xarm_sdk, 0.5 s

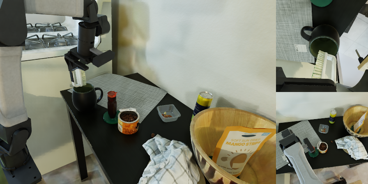R 298 175 205, -2 26 -97, -96 -28 -6, 53. Camera 1 -464 503, 62 59 -52, 71 -70 6
arm.set_servo_cartesian([297.7, 174.9, 204.9, -176.7, 14.8, -73.1])
arm.set_gripper_position(614)

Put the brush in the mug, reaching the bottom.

arm.set_servo_cartesian([302.5, 175.4, 204.8, -173.9, 14.3, -72.8])
arm.set_gripper_position(148)
